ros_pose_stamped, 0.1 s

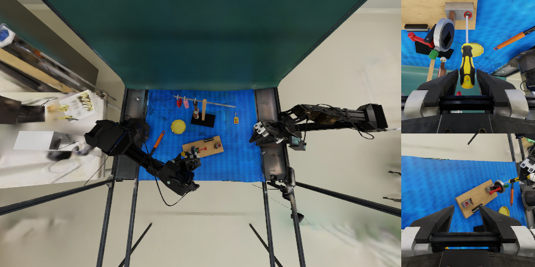R -92 -252 270, -48 54 -69, 21 83 52, 44. L -150 93 208, 55 14 -83, -26 96 -1, 28. Camera -158 7 802, 20 0 -98, 1 -100 0
right_pose: {position: {x: -0.0916, y: -0.2518, z: 0.2705}, orientation: {x: -0.028, y: -0.919, z: -0.288, w: 0.268}}
right_gripper: {position: 0.0443}
left_pose: {position: {x: -0.1501, y: 0.0927, z: 0.2084}, orientation: {x: -0.128, y: 0.947, z: 0.036, w: 0.293}}
left_gripper: {position: 0.0276}

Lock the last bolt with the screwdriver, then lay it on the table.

right_pose: {position: {x: -0.0917, y: -0.2518, z: 0.2705}, orientation: {x: -0.028, y: -0.919, z: -0.288, w: 0.267}}
right_gripper: {position: 0.0453}
left_pose: {position: {x: -0.1475, y: 0.0934, z: 0.2045}, orientation: {x: -0.130, y: 0.946, z: 0.041, w: 0.296}}
left_gripper: {position: 0.0136}
